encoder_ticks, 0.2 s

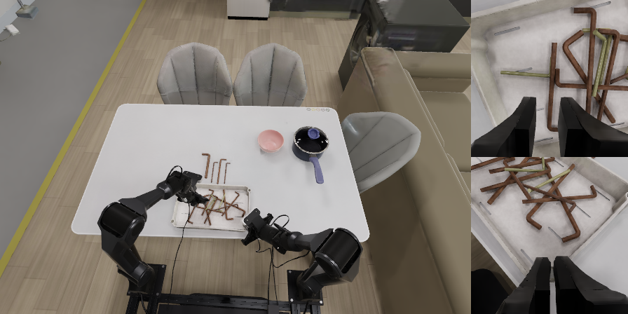R joints 46 86 -15 1 -21 -2, 203 -80 54, 48 50 -72, 72 -69 0, 2. L joints -25 99 -57 0 46 -8, 285 157 65, 10 -3 -99, -31 -95 0, 20. Camera -140 -42 1045, 56 2 -83, 4 -100 0
2573,3027,1875,2063,1811,2031,2,1762,3171,1404,2052,2577,1955,20

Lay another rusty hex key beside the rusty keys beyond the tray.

2572,3028,1874,2059,1818,2033,3,1754,3191,1426,2050,2563,1956,19
